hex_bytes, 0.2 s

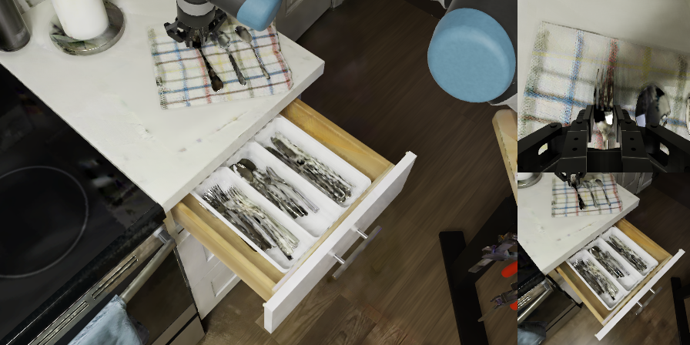R -142 836 858, -12 95 29, 92 0 39, 20. Camera 877, -1 85 52, 100 1 0

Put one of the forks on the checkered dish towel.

801804805800800800FF5
